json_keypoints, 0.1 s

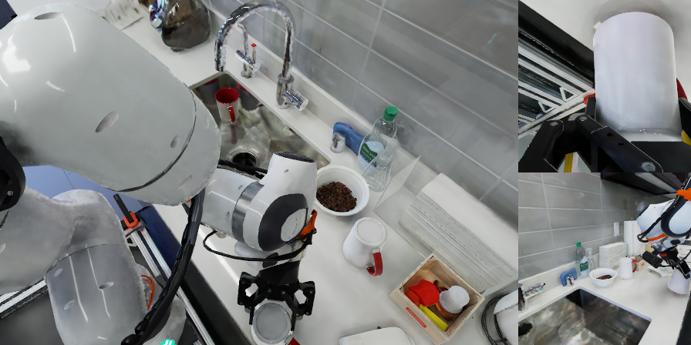R 195 -170 95, -42 -41 -81, 72 -70 -2, 76. Camera 90 -270 805, 34 47 -82, 81 -59 0
{"arm": {"points": [245.1, -121.4, 192.2, 160.8, -137.2, 95.6, 229.5, -203.7, 93.9]}}

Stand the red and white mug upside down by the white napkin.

{"arm": {"points": [250.4, -137.0, 199.1, 176.8, -171.9, 106.8, 215.8, -211.0, 107.0]}}
